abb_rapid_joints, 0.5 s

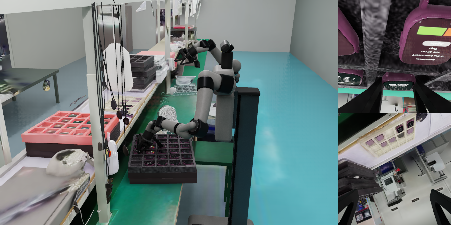R joints 42 72 126 -139 30 -39 -90, 279 -248 562, 79 2 -62, 29 87 39, 89. L joints -13 41 -42 -115 -93 -16 -73, 466 131 109, 48 21 -85, -40 92 0, 38. Camera 42 1792 968, 14 -93 -34, -99 -15 0
T_ROB_R: MoveAbsJ [42.0,72.4,125.8,-139.1,29.6,-38.9,-89.9], vmax, fine, tool0;
T_ROB_R: g_MoveTo 89.2;
T_ROB_L: MoveAbsJ [-13.2,41.0,-42.1,-114.7,-93.3,-16.0,-73.3], vmax, fine, tool0;
T_ROB_L: g_MoveTo 37.6;

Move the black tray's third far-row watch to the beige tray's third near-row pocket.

T_ROB_L: MoveAbsJ [-18.5,42.7,-41.7,-124.8,-86.1,-18.6,-81.1], vmax, fine, tool0;
T_ROB_L: g_MoveTo 27.6;
